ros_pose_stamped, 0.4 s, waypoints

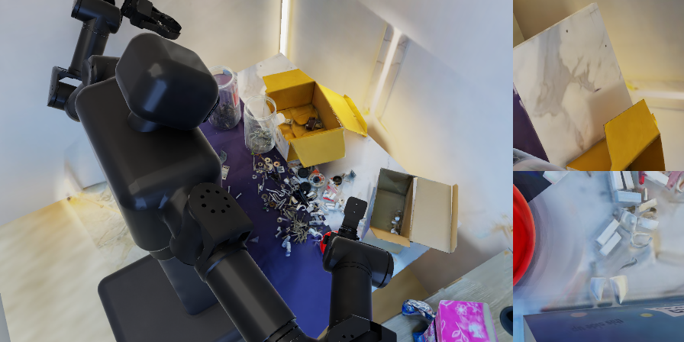R 369 -265 25, 38 31 -87, 63 -78 -1, 14. L 261 539 247, 69 -42 -59, -49 -87 3, 26. Camera -70 -553 1097, 27 48 -83, 86 -51 -1
right_pose: {position: {x: 0.3686, y: -0.2646, z: 0.0250}, orientation: {x: -0.912, y: -0.320, z: -0.241, w: 0.088}}
right_gripper: {position: 0.0139}
left_pose: {position: {x: 0.2606, y: 0.5394, z: 0.2465}, orientation: {x: 0.863, y: -0.221, z: 0.435, w: 0.131}}
left_gripper: {position: 0.0262}

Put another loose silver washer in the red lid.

right_pose: {position: {x: 0.3685, y: -0.2655, z: 0.0235}, orientation: {x: -0.912, y: -0.320, z: -0.241, w: 0.088}}
right_gripper: {position: 0.0256}
left_gripper: {position: 0.0258}
